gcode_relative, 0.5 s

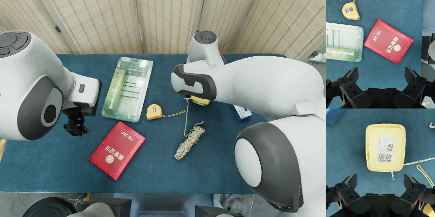R 588 -95 72, 0 -1 -100, -95 31 0, 85. L 333 250 302, -2 -2 -100, -100 -2 2, 85. Camera 149 -3 870, 38 4 -93, 8 -100 -1

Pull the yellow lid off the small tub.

T1 G91 G1 X-5.0 Y-3.3 Z-22.9
